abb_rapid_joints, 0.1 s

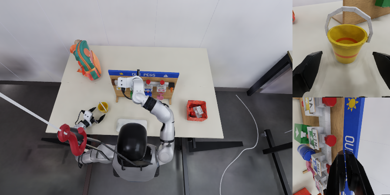R joints -137 -25 80 32 21 57 62, 387 34 328, 69 18 -71, 71 2 70, 0. L joints -4 54 3 31 -45 -17 -54, 293 285 44, 80 -54 -26, -56 -83 -1, 80. Camera -107 -45 1069, 46 1 -89, 4 -100 1
T_ROB_R: MoveAbsJ [-136.9,-25.0,79.7,32.0,21.2,57.2,62.0], vmax, fine, tool0;
T_ROB_R: g_MoveTo 0.0;
T_ROB_L: MoveAbsJ [-4.3,53.9,3.0,31.3,-45.4,-16.5,-54.2], vmax, fine, tool0;
T_ROB_L: g_MoveTo 80.4;

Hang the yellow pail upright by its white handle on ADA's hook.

T_ROB_L: MoveAbsJ [-5.8,52.9,2.1,32.7,-44.4,-16.7,-53.1], vmax, fine, tool0;
T_ROB_L: g_MoveTo 80.7;
